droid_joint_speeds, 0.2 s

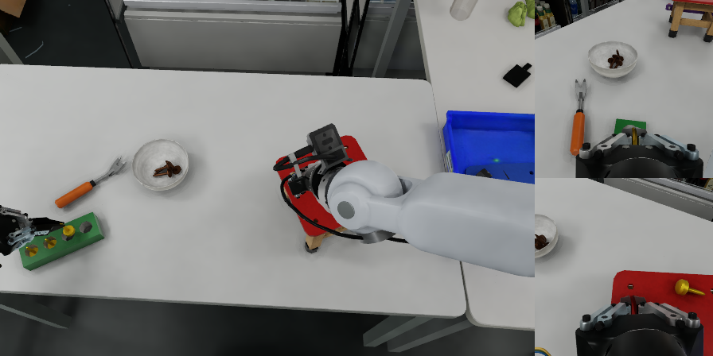R joints 47 60 -97 103 133 -20 33, 564 -12 140, 49 28 -83, 50 -86 1, 5. L joints 30 0 28 -81 -56 1 55, 444 446 86, 40 -60 -69, -81 -59 5, 5. Camera 167 14 896, 45 3 -89, 7 -100 0

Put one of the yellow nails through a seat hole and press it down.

[0.01, 0.01, 0.00, -0.02, 0.02, -0.03, -0.02, 0.95, -0.01, -0.08, -0.01, -0.03, -0.54, 0.32, 0.10, 1.00]
